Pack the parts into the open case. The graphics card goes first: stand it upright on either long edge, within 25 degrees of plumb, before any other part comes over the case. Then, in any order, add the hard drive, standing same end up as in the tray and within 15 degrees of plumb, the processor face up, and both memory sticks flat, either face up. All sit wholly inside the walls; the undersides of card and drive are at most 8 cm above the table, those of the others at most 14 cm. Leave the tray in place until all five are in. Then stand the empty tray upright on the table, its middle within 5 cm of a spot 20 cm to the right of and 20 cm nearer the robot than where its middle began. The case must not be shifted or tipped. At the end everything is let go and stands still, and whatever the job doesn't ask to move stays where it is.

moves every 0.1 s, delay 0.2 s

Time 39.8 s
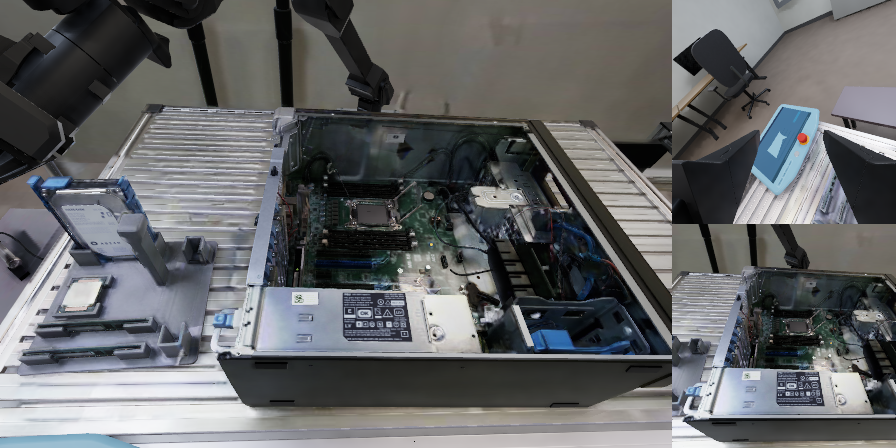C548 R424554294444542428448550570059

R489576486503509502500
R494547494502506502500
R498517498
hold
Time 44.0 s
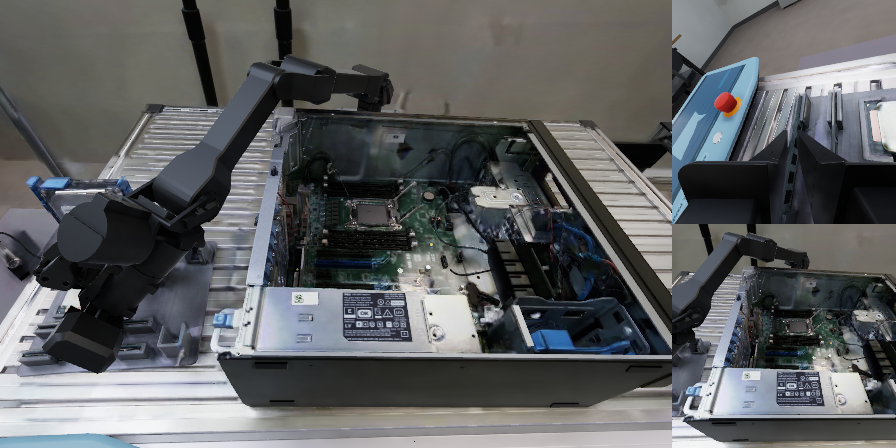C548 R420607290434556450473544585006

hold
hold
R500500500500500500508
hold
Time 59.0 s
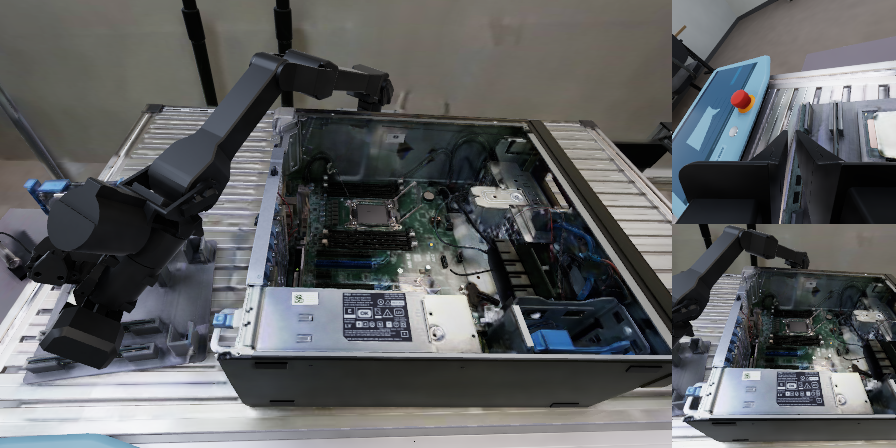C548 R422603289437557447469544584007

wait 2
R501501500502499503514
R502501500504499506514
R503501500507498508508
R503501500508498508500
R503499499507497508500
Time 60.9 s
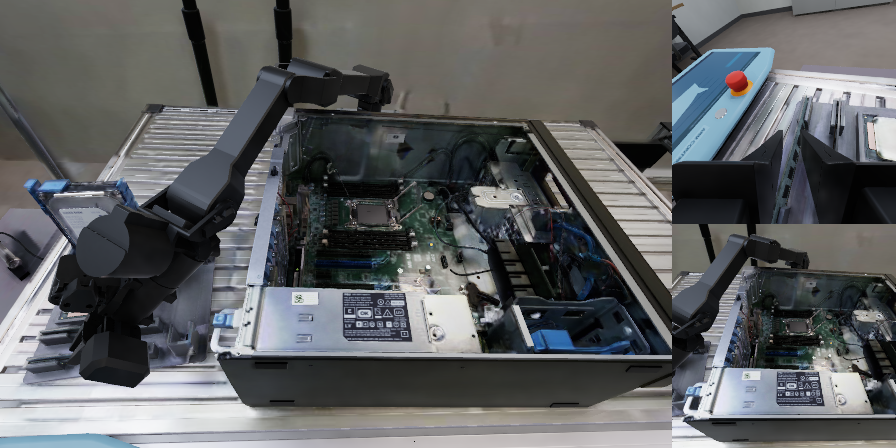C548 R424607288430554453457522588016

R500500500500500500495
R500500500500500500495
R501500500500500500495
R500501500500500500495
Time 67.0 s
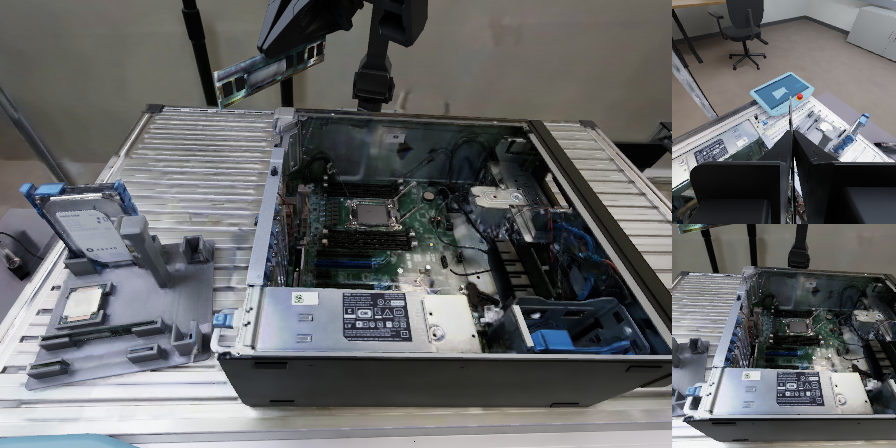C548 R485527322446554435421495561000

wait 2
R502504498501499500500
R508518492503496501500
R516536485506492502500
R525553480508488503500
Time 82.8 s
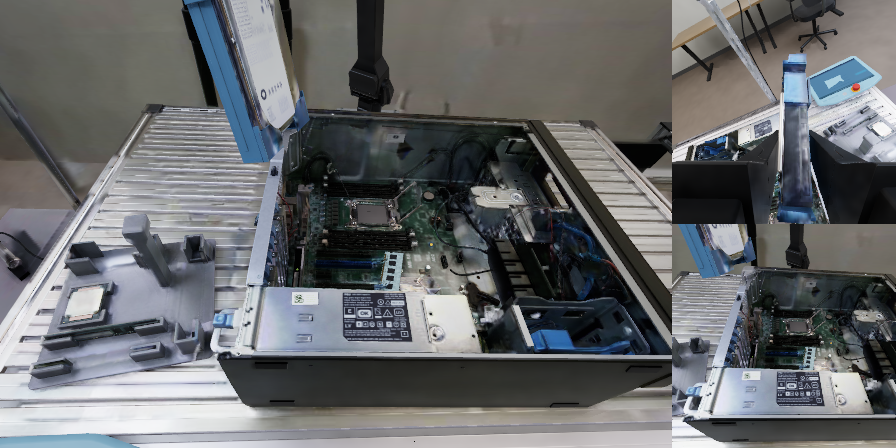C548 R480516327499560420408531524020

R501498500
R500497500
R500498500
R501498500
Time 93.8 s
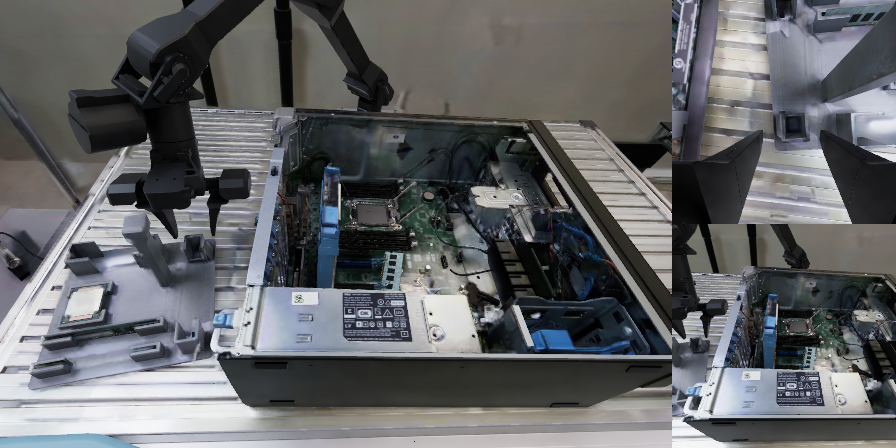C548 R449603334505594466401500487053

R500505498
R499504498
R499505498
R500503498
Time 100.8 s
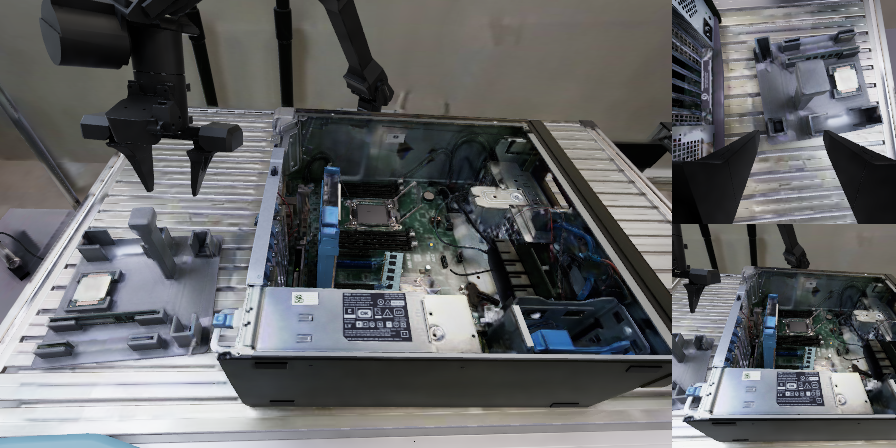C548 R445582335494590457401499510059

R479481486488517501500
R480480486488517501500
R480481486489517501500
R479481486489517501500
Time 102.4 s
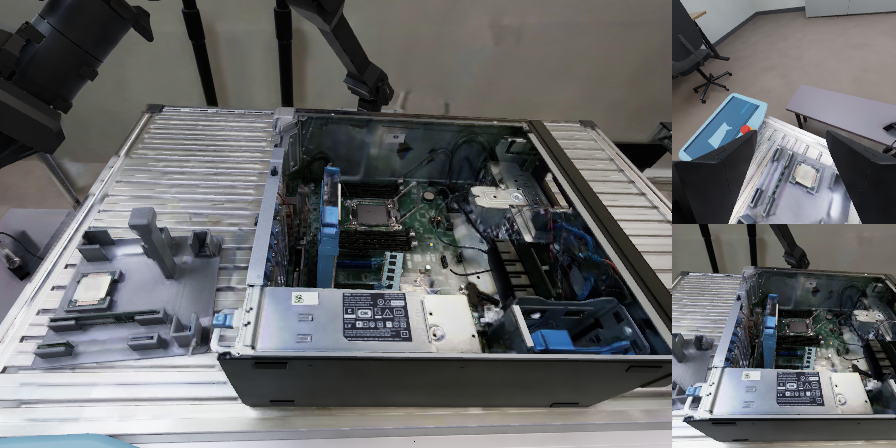C548 R413555316439557445448523582064

hold
hold
R498514497503498500500
R494550489510492500500
R489592485518486499500
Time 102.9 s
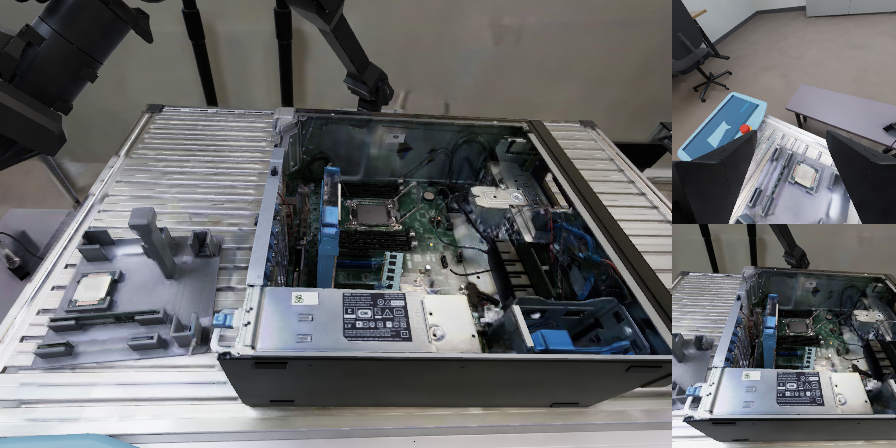C548 R413556316439557445447522582064

R492617486522481498500
R497612492519481497500
R500575497512487498500
R500531499505494500500
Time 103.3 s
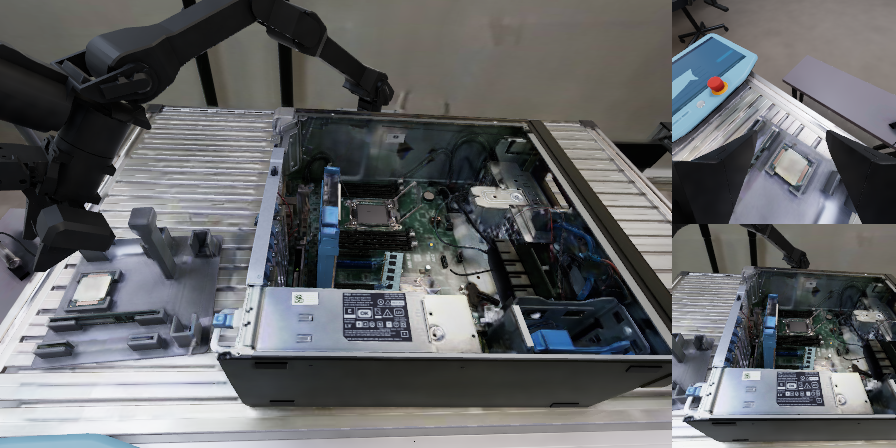C548 R411592311452571449432506573064

R500504499
R500497499
hold
hold
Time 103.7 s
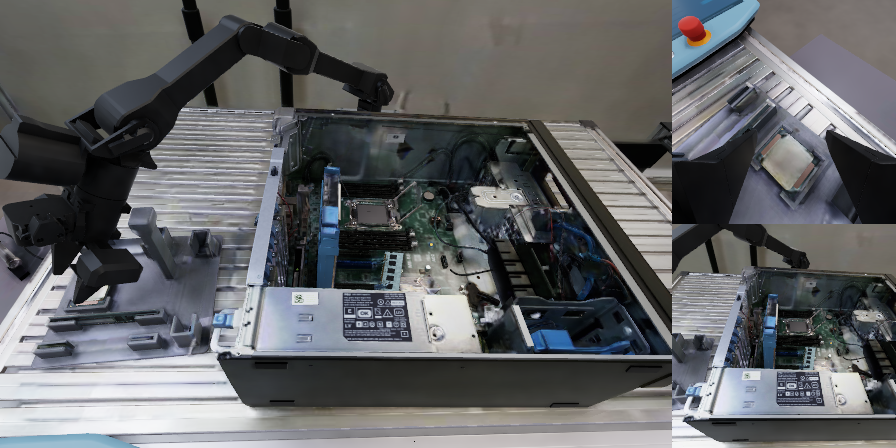C548 R411605311458575450425502567064

hold
R501502502501499499500
R503504503502499499500
R503503502502499499500
R502504501502498499500
R502502501502498499500
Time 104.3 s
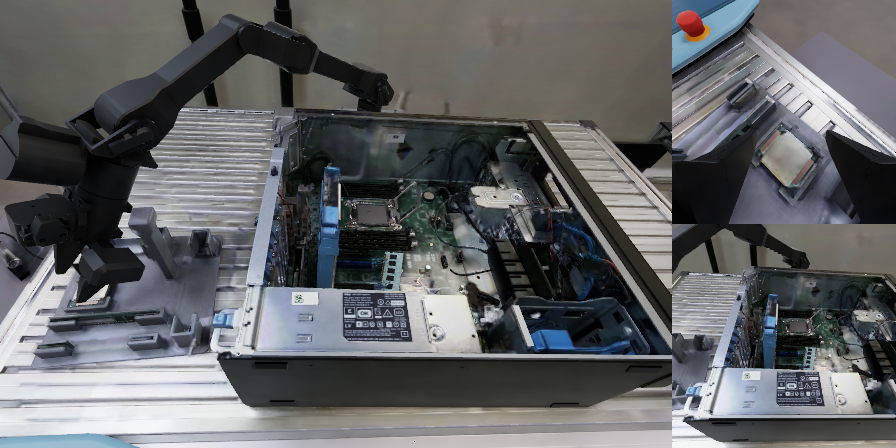C548 R412606312459577451425502566064

R503504502503498499500
R502503502
R501503502
R502504502501499499500
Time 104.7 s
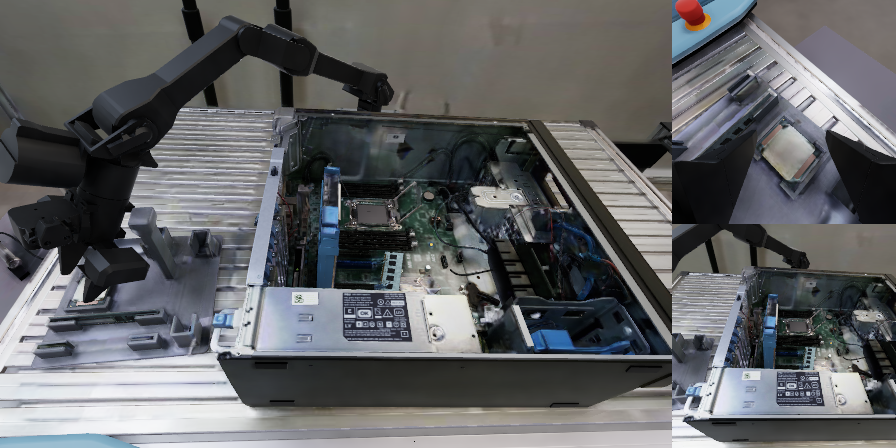C548 R413607312461579452424501564064

R502504502502499499500
R502502502502498500500
R501504501
R501506501
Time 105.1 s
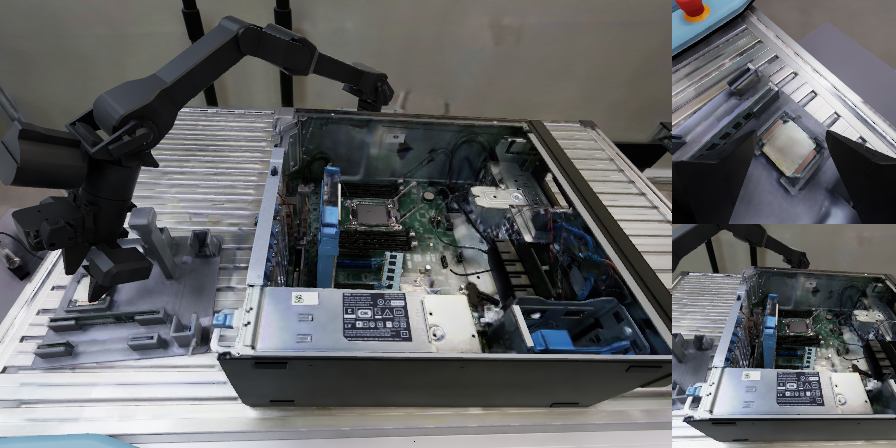C548 R414608313462580453423501563064

R500504500
R500505501501500499500
R500505501
R499503500500500500495
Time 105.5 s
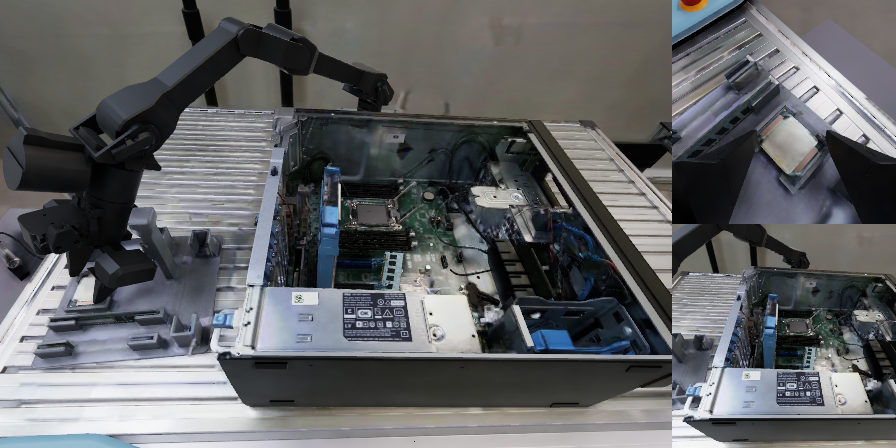C548 R414610313463580454422500563064

R500502501500500500495
R500502501501500499495
R500502501501500499495
R500501501500500500495
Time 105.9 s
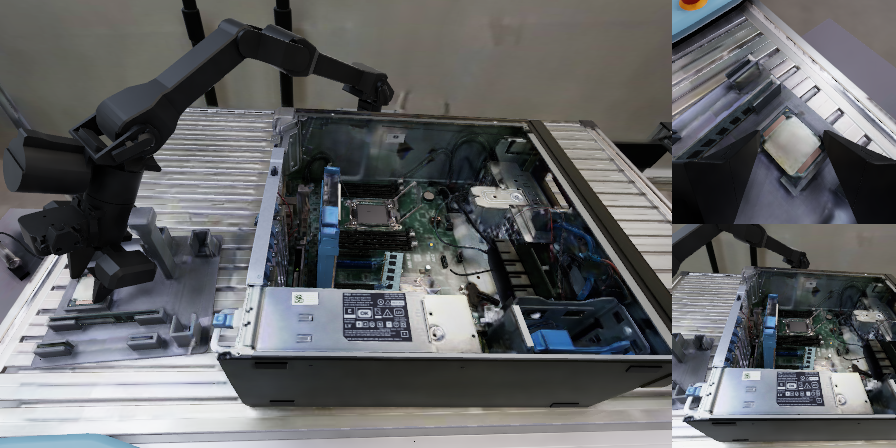C548 R414610313463580454422500563058

R500502501500500500495
R500501500500500500508
hold
hold
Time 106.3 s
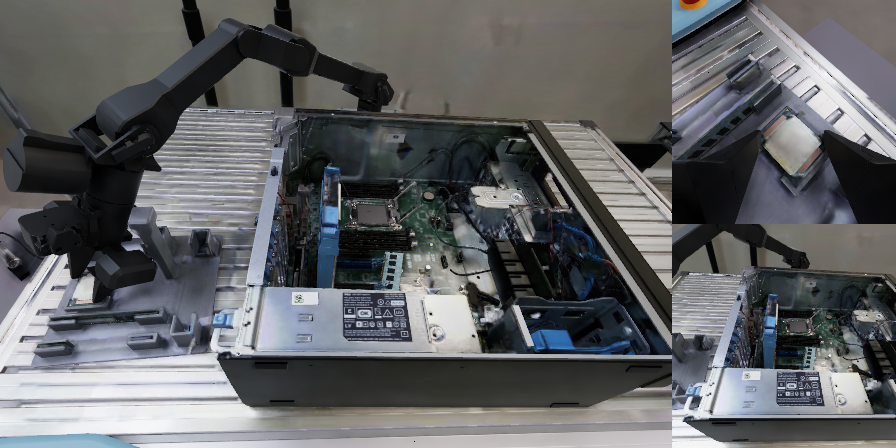C548 R414610313463580454422500563057

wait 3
R500495500
R498489501500502500500
R495484502498506501500
R491481503496509502500
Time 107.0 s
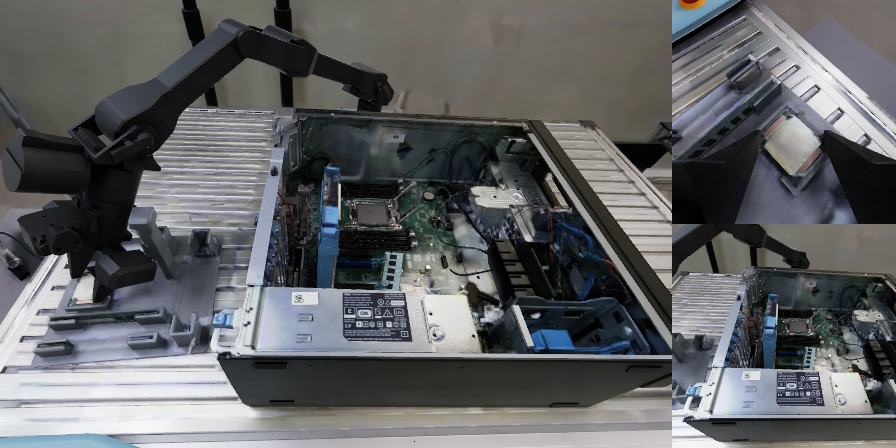C548 R414610314463581454422500563057

R487472505494511503500
R485464507493511503500
R489455510494506504500
R495450511496502504500
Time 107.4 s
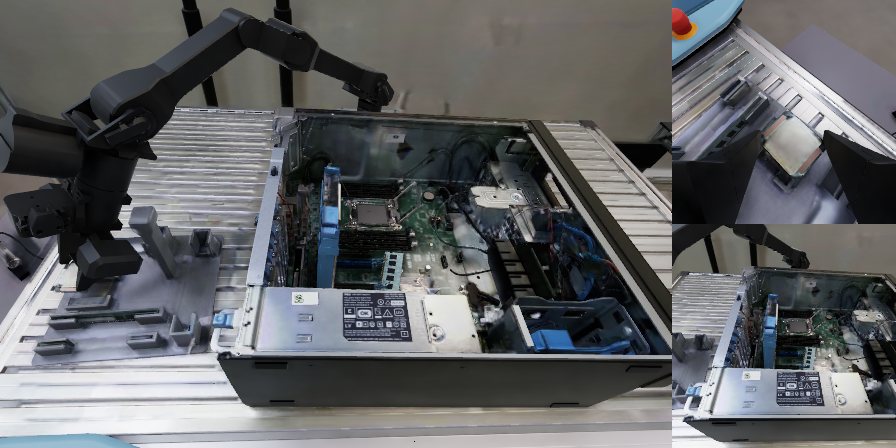C548 R410603316456578456430501571057

R507450514499498502500
R518450515502496501500
R525451515502495500500
R527450515501495501500
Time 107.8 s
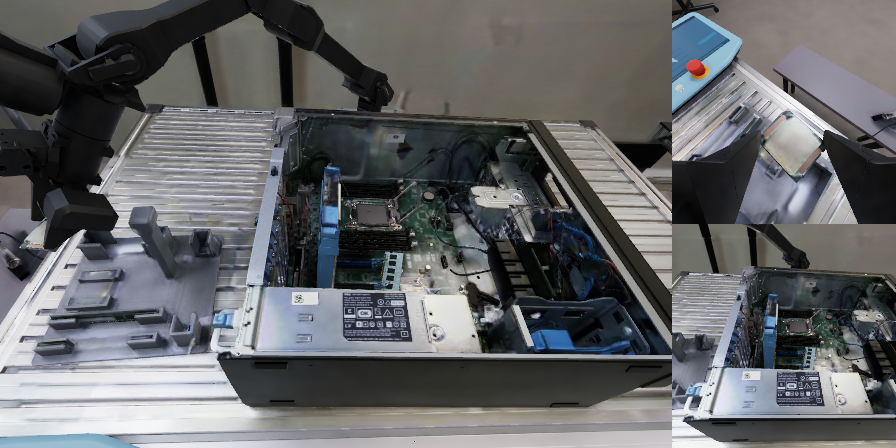C548 R409585321452575455432501574057

R533454513501491502500
R539457511501487503500
R543463508501483503500
R544466507501481503500
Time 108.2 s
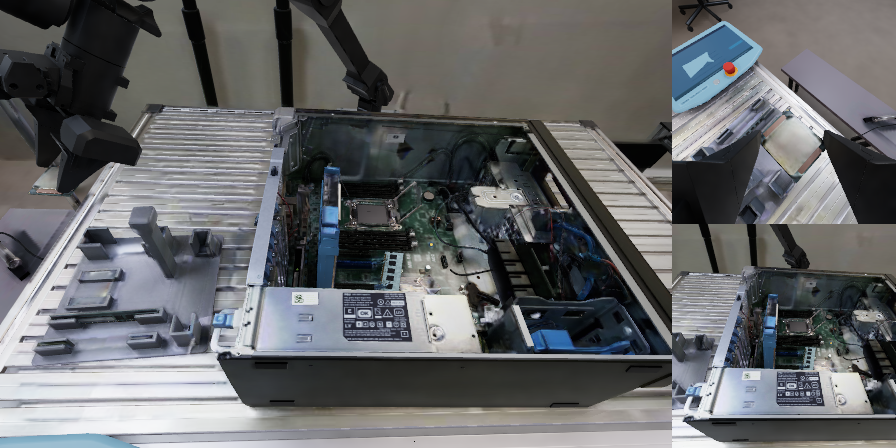C548 R421566326456576452425499566057

R544468508501481503500
R545468508501481503500
R545467508501480504500
R545468508501480504500
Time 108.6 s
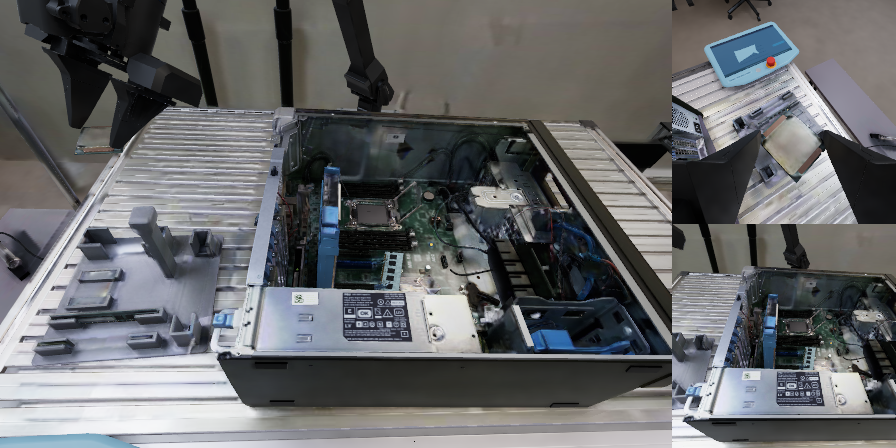C548 R436554328466576444412496548057

R545468508501481504500
R545468508501481503500
R544467508501481503500
R544468509501481503500
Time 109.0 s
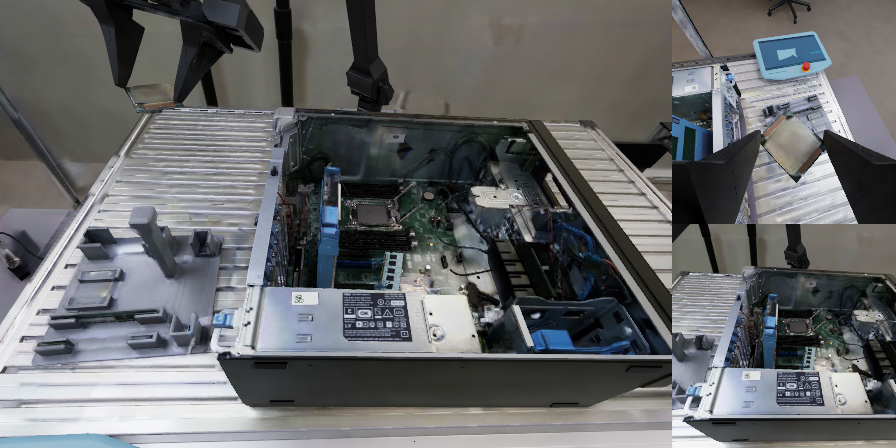C548 R456541331481576438402491520057

R527480506500488502500
R510491502499496501500
R500497500
R500498499
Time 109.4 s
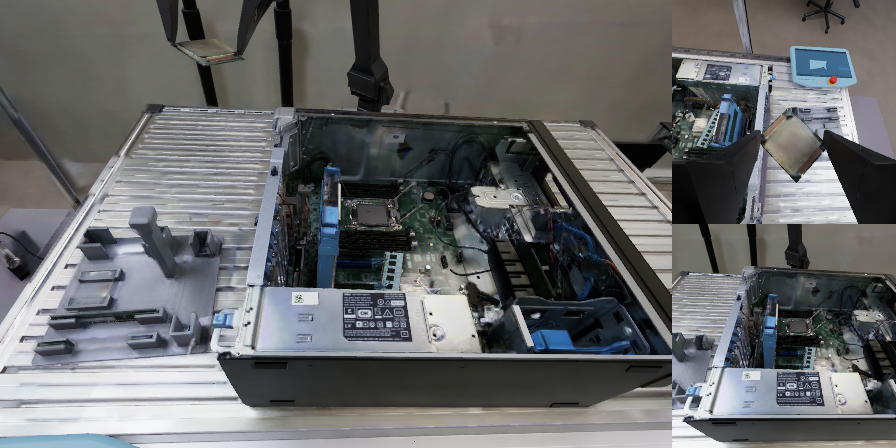C548 R469531333492576436401489498057

R501498499
R501498500
R501498500
R500498500
hold
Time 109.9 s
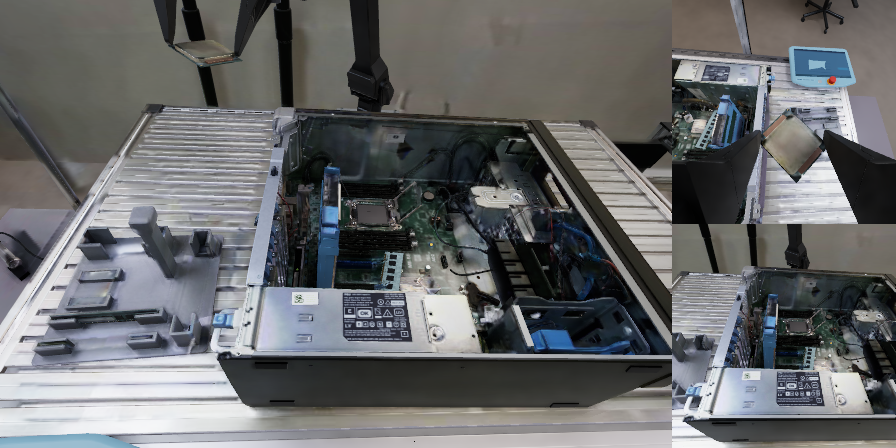C548 R469531333492576436401488499057

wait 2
R505502497501498500500
R519510491502491501500
R539521483505483502500
R559532479507474502500
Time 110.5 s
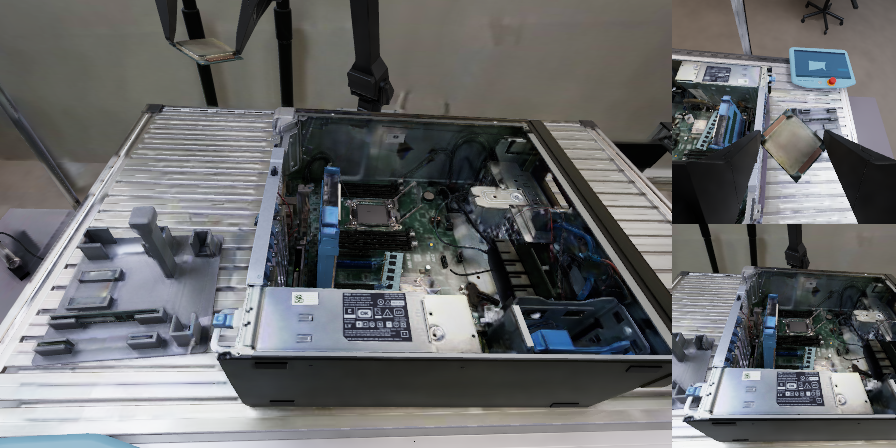C548 R471531332493576436401488497057

R576539479508468503500
R590547485509462503500
R599550495509459504500
R603552507509456504500
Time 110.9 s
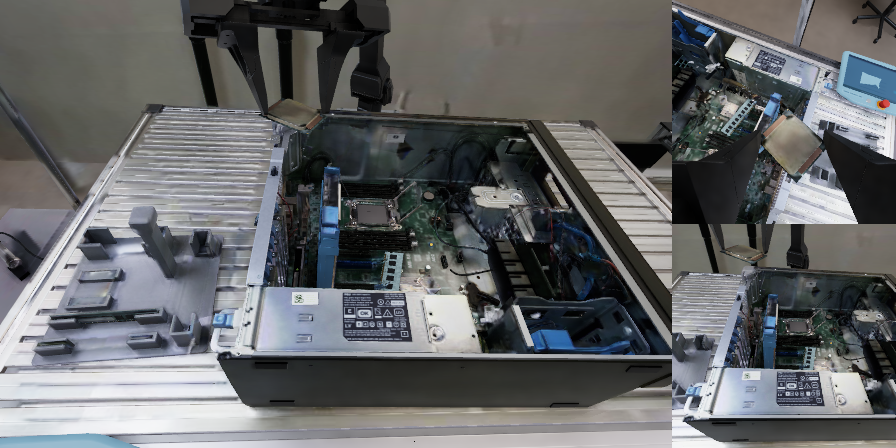C548 R496545324514582445409488460057

R602552520508456504500
R597549532507457503500
R586545541507460503500
R571540544506463502500
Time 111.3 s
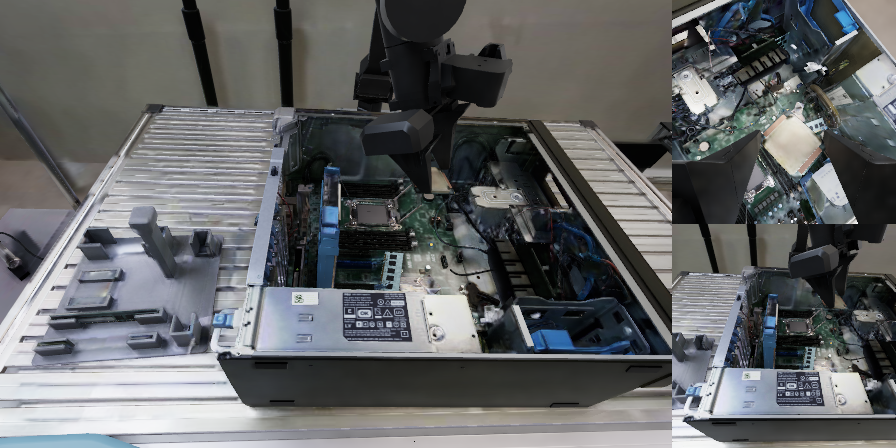C548 R538565328536589471450492414057

R555533542504469502500
R538524535503477501500
R522514522502487500500
R508505509501495500500
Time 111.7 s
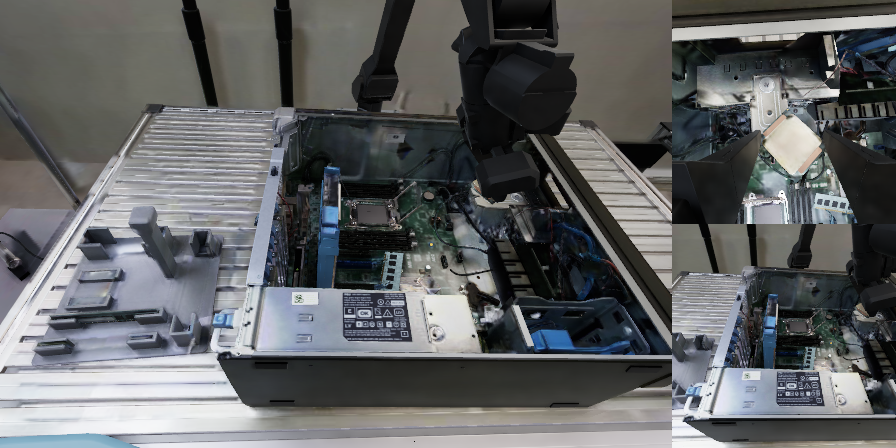C548 R565580345542591497495499400057

R501501501
hold
hold
hold
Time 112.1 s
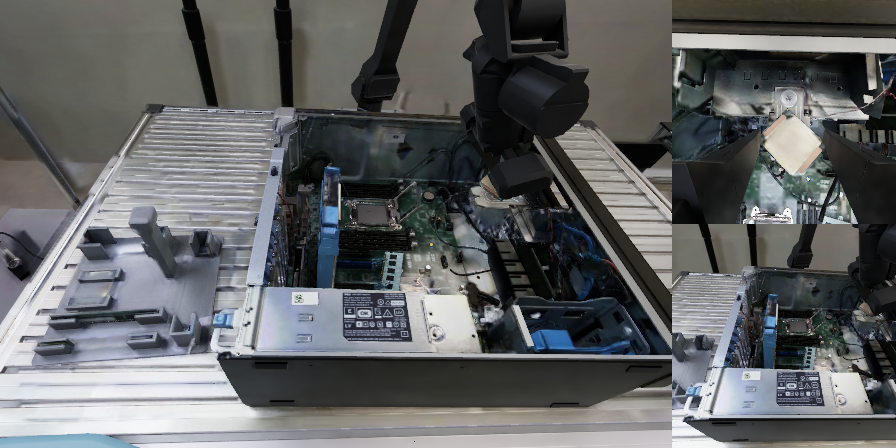C548 R569582349542591501503500400057

hold
R500502500
R501505501
R500506500
R500505500
R500505501
R500505501
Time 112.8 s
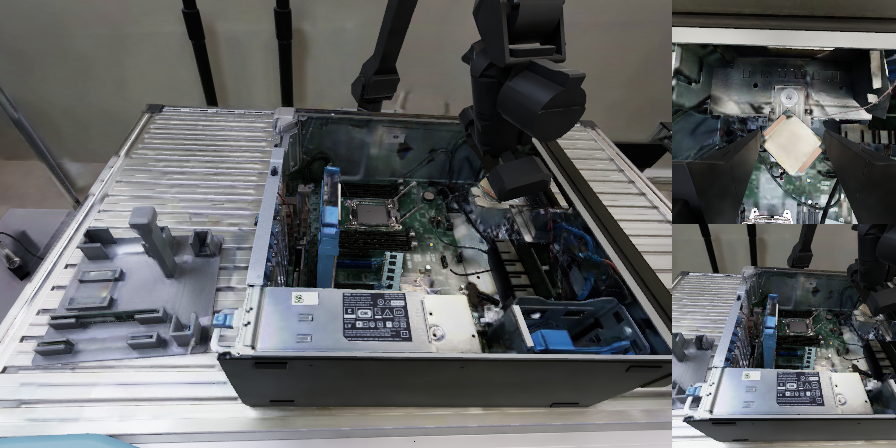C548 R569583349542591501503500400057

R500504500
R500504499
R500504500
R500505500
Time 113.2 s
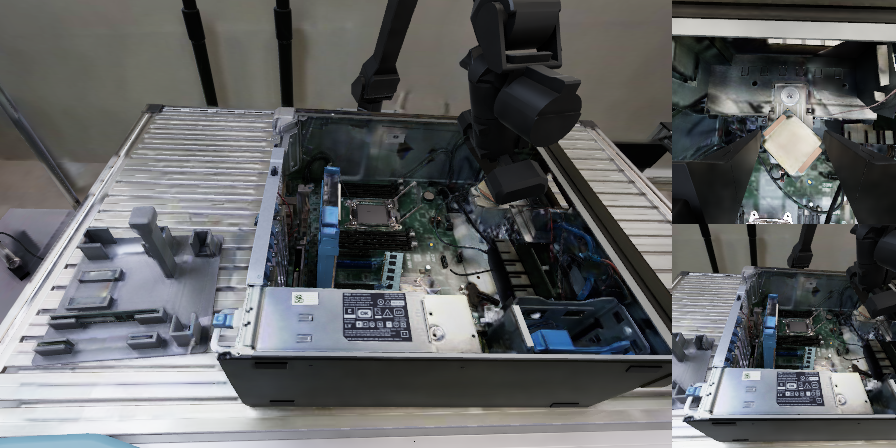C548 R569585349542591501503500400057

R500505500
R500505500
R500504500
R500502500
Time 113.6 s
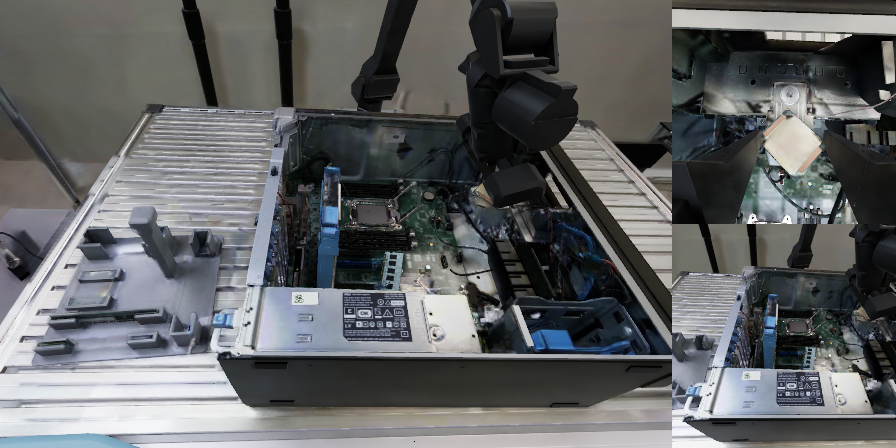C548 R569586349542591501503500400057

hold
hold
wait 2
R500501500500500500514
R500501501500500500511
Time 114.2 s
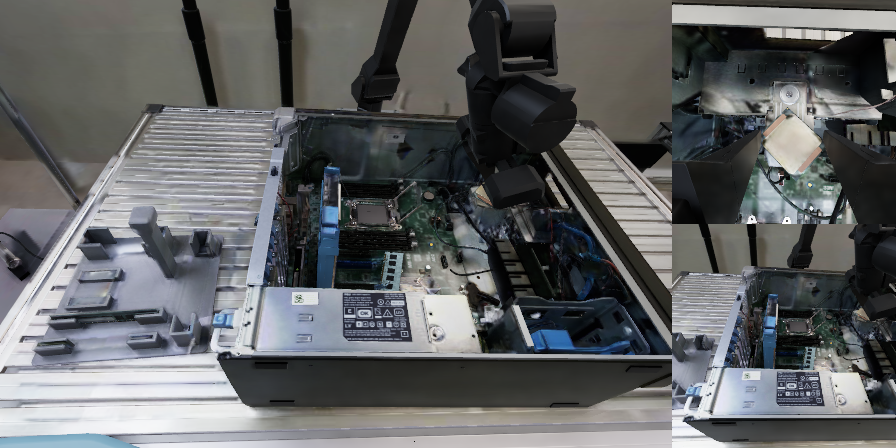C548 R569587349542591501503500400057

R500501500500500500506
hold
hold
hold
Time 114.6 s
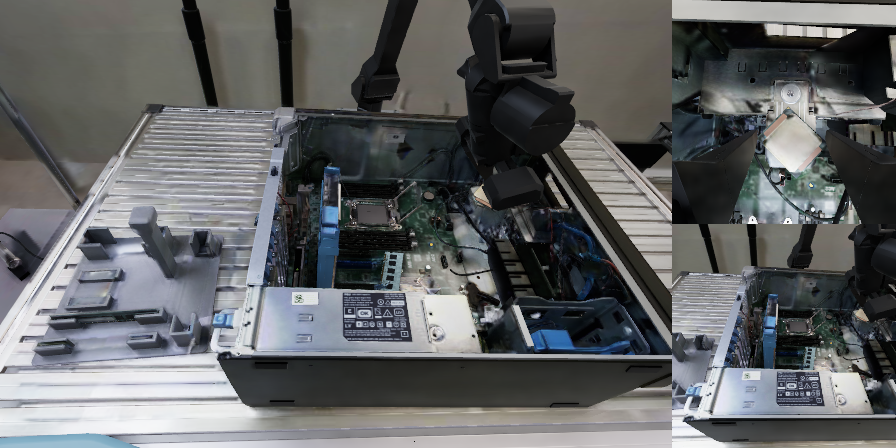C548 R569587349542591501503500400064

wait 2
R498484501
R496467501
R494451500499502500495
R493446500499503500495
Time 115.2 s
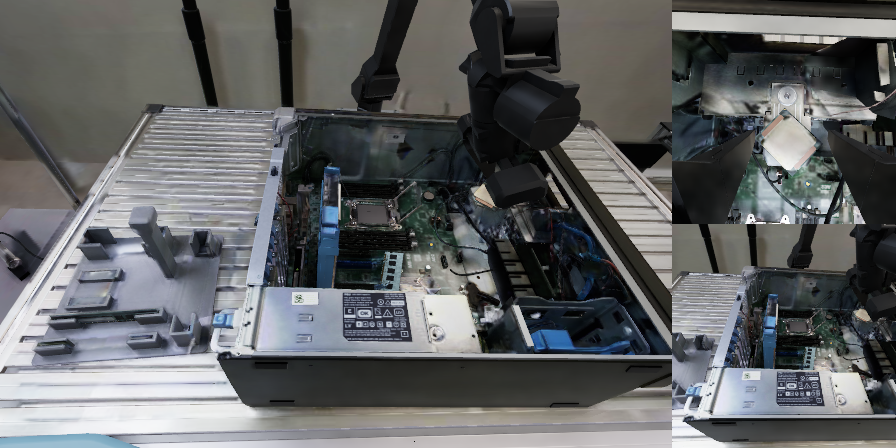C548 R569583348542591501503499400068

R481452495497510499495
R470461492496516498500
R464469490495519497500
R464470489494519497500
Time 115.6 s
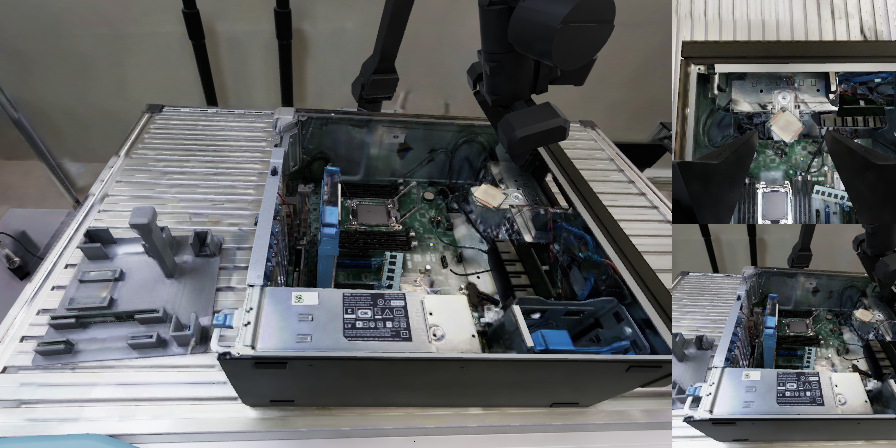C548 R563564347543590495494497400060

R464472489494519498500
R464471489494519498500
R464471490494519498500
R464471490494519497500
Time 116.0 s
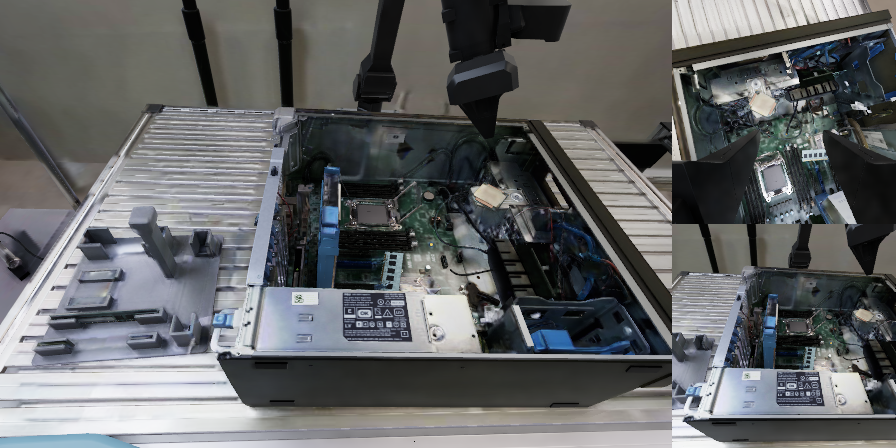C548 R548552343541588476468490406058

R464472490495518497500
R464471490495518497500
R463471490494519498500
R463472489494519498500
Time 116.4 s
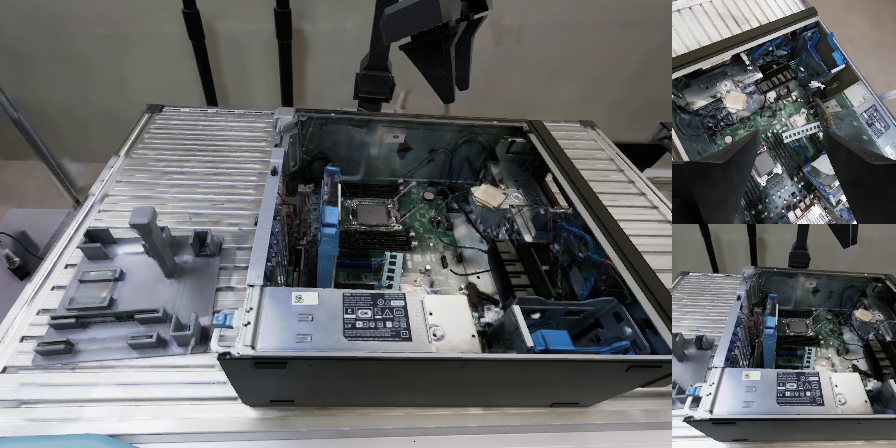C548 R533541338536584459444484419058

R464472489495519497500
R465472490495518497500
R479484495497511498500
R493494498499504500500
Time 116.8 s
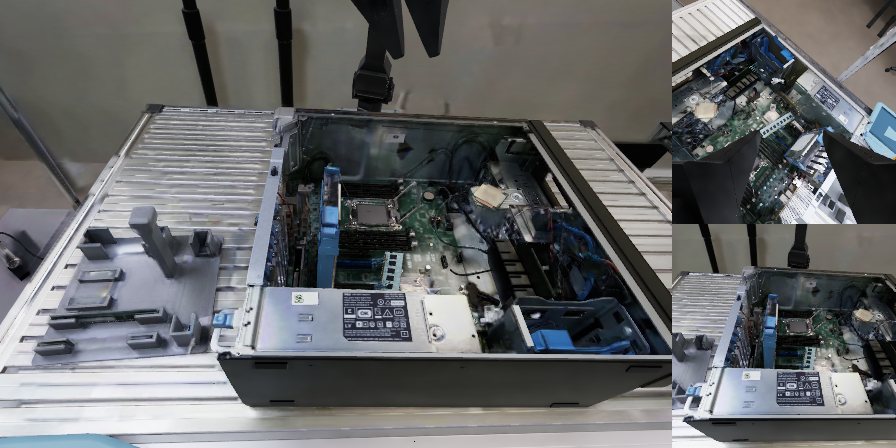C548 R518529334525579444425480437058

hold
hold
hold
hold
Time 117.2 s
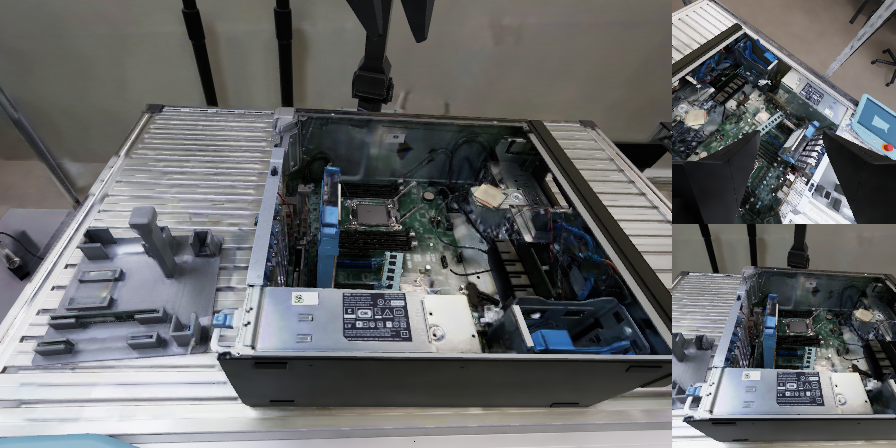C548 R515526333522578441420480443058

R498501498500501500500
R491505491500505499500
R481510482501511498500
R470516473501517498500
R461521466501522497500
R451525462500526496500
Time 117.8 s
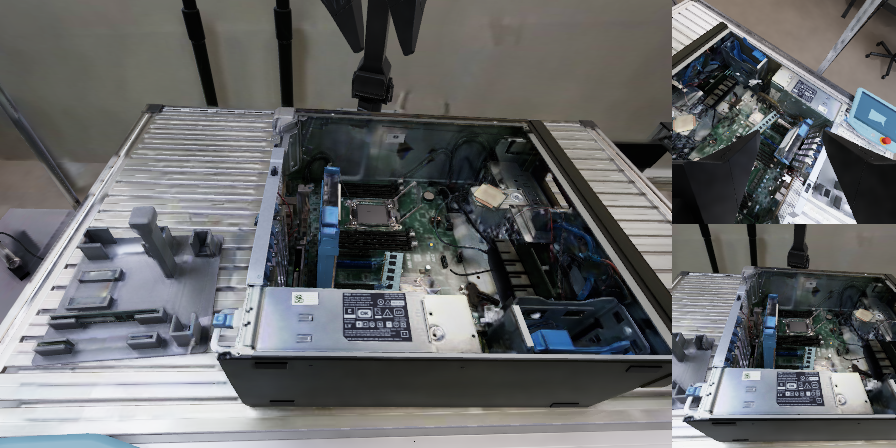C548 R510529328517578440415481451058

R444529460499529496500
R437533460499533495500
R432537462497535494500
R428540466495536494500
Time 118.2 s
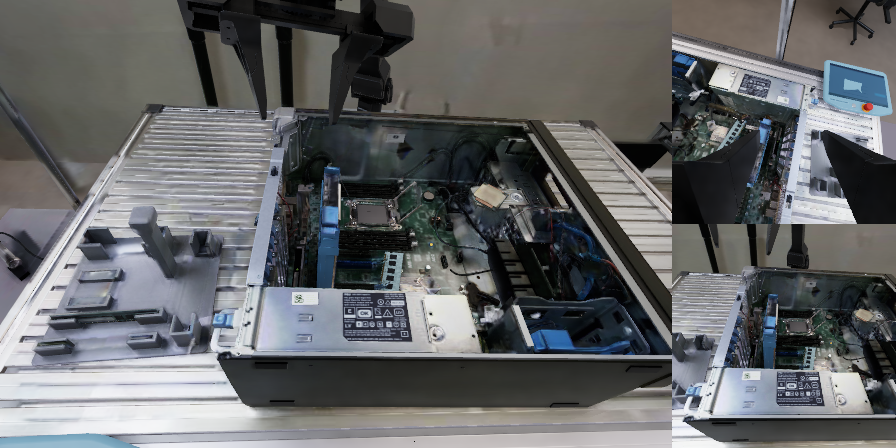C548 R489540314497578437402485486058

R425542471493537494500
R425543477491537494500
R427544484489537494500
R430543491488536495500
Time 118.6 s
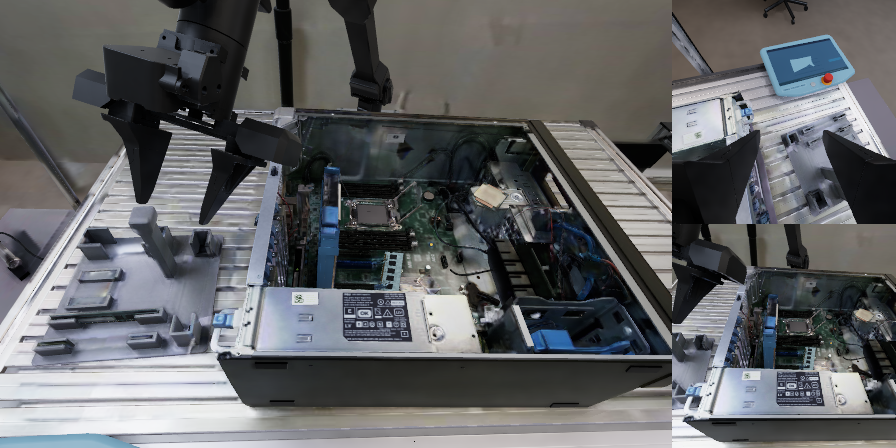C548 R460558302471575440407493536058

R434543496488533496500
R440539501488530497500
R448536504488527497500
R456531507489523498500
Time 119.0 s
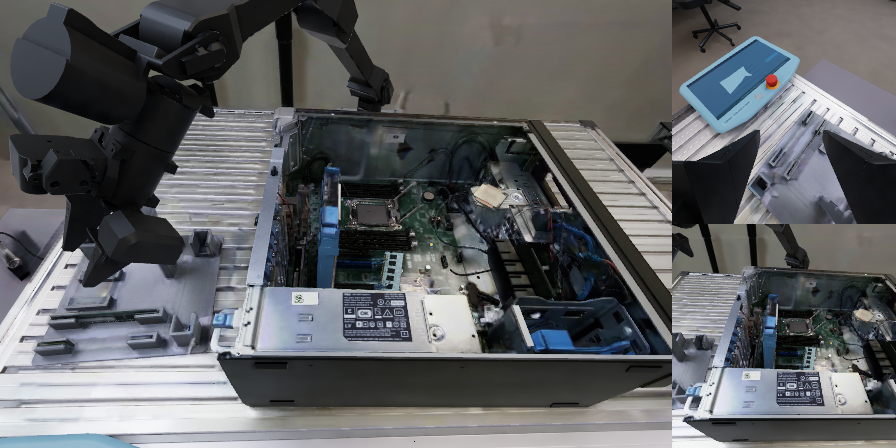C548 R433576300448568449435506575058

R465526507490519499500
R475519506493514499500
R486511504496508499500
R495503502498503500500
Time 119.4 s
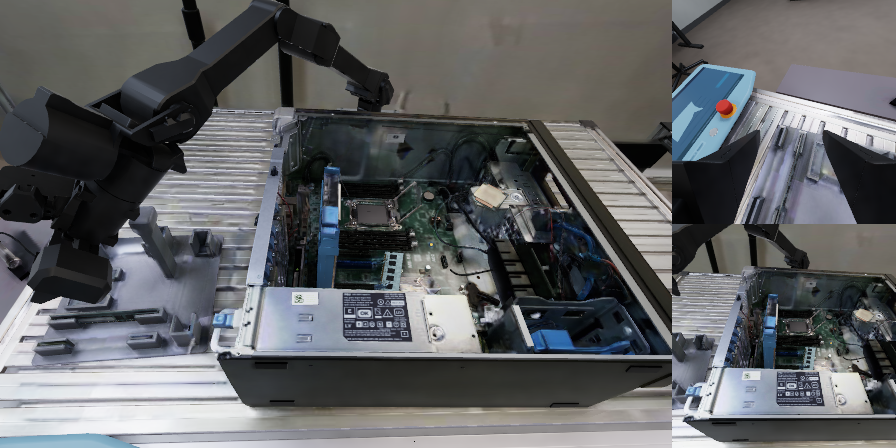C548 R416589303434563458461518590058

hold
hold
hold
hold
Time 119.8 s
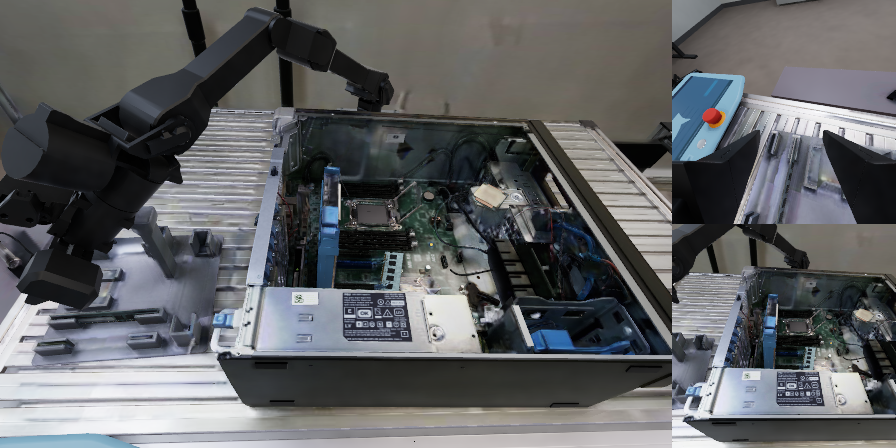C548 R414591304432562460465521591058

R503504497500501500495
R506510496501503499495
R508513495501504499495
R506512497500504500495
R504511498500504500495
